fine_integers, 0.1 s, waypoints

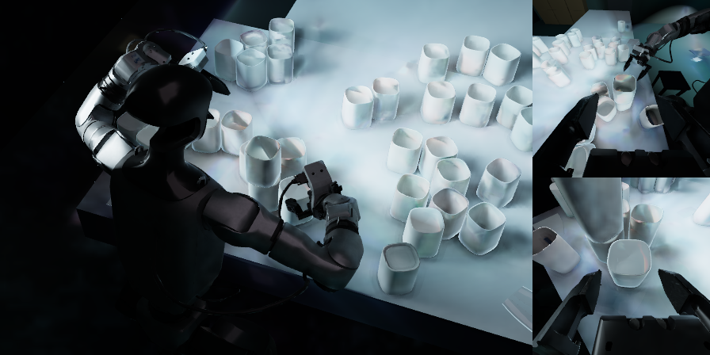R 281 -107 100, 37 73 -57, 89 -46 -2, 79. L 264 113 270, 22 -87 -44, -97 -26 2, 79. Camera -559 -606 1220, 55 40 -74, 58 -81 0
28058,-10734,10046,-20750,-12421,-10610,7875,26408,11334,26971,17726,-13468,10826,7877

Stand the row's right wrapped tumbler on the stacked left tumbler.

29134,-9030,8243,-20967,-12444,-10644,7980,26412,11336,26991,17719,-13463,10801,7980
